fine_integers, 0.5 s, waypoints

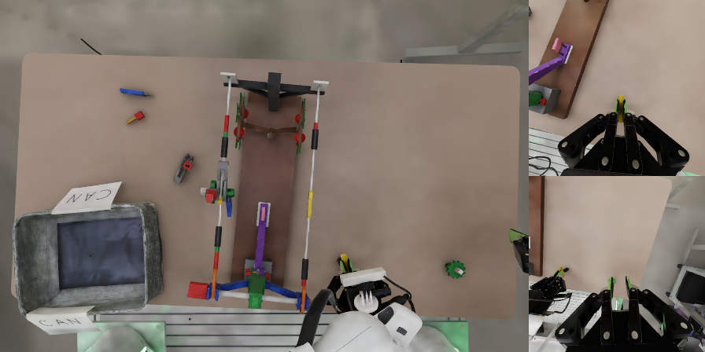R 363 -435 241, 17 4 -99, 26 -97 1, 31. L 269 -171 58, 51 6 -86, 14 -99 1, 10. Camera 455 -8 852, 2 2 -100, -1 -100 -2
36336,-43516,24079,-30905,-4019,-2641,3090,26909,-17093,5774,-29955,-2182,-8254,1048

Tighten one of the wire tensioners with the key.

36334,-43515,24078,-30897,-4018,-2639,3119,26927,-17059,5574,-29946,-2192,-8277,2545
